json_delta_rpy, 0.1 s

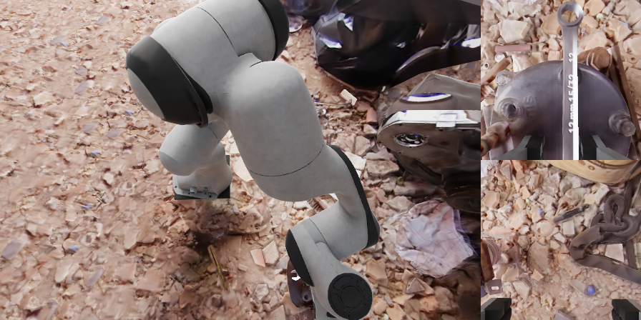R 333 -309 349, 2 -1 -100, 1 -100 1, 78. L 304 -38 204, 14 8 -99, -14 -99 -10, 26. Camera 91 -18 927, 1 41 -91, 100 -3 0

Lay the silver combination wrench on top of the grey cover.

{"left": {"position": {"x": -1.1, "y": -0.3, "z": 7.2}}}
